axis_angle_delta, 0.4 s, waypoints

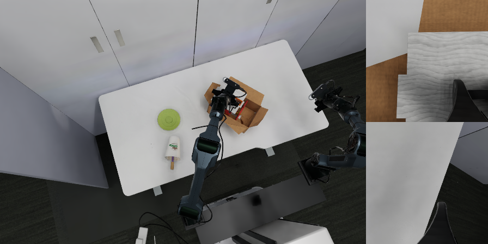R 287 -472 244, 49 -27 -83, 38 -79 48, 54. L 460 -64 174, 35 -45 -82, -78 -62 1, 27. Camera 48 321 1455, 26 -9 -96, -32 -95 0

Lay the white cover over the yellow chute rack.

right position: -0.1 0.0 0.0; rotation: 0.55 0.12 -0.82 0.1; gripper: 5.4
left position: -2.8 -1.7 -0.3; rotation: -0.69 -0.67 -0.29 2.4; gripper: 0.0
